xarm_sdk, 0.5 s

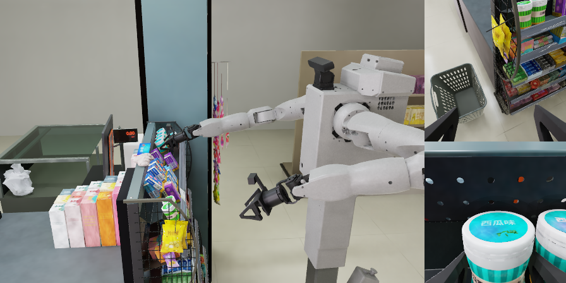R 804 -552 73, 90 -9 -42, -9 -100 3, 58. L 509 397 176, 73 -37 -57, -45 -89 0, 73. Base. Camera 764 1516 846, -12 -93 -34, -99 12 0
right.set_servo_cartesian([803.6, -552.4, 72.5, 176.5, -65.1, -1.9])
right.set_gripper_position(543)
left.set_servo_cartesian([508.5, 397.1, 176.0, -180.0, -55.0, -27.0])
left.set_gripper_position(693)
base.move(0.0, 0.0, 0.0)

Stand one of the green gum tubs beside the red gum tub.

right.set_servo_cartesian([753.3, -552.5, 102.8, 176.1, -65.5, -2.6])
right.set_gripper_position(661)
left.set_servo_cartesian([508.5, 397.2, 176.0, -179.8, -55.0, -27.1])
left.set_gripper_position(708)
